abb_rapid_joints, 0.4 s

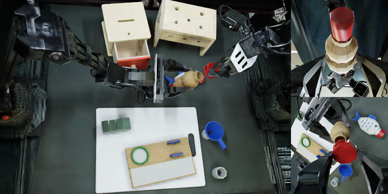R joints -8 -20 21 1 61 44, 40 -121 250, 4 44 -90, 63 -71 -32, 42. L joints 11 24 35 -164 66 -8, 40 -73 173, -8 -99 10, 100 -8 1, 52. Camera -252 200 863, 32 -18 -93, -6 -98 17
T_ROB_R: MoveAbsJ [-7.9,-19.7,21.5,0.8,61.0,44.1], vmax, fine, tool0;
T_ROB_R: g_MoveTo 41.8;
T_ROB_L: MoveAbsJ [11.2,24.3,34.6,-163.6,65.6,-7.6], vmax, fine, tool0;
T_ROB_L: g_MoveTo 51.8;

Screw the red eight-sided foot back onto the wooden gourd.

T_ROB_R: MoveAbsJ [-7.4,-18.3,21.9,0.7,58.8,44.4], vmax, fine, tool0;
T_ROB_R: g_MoveTo 29.6;
T_ROB_L: g_MoveTo 39.5;
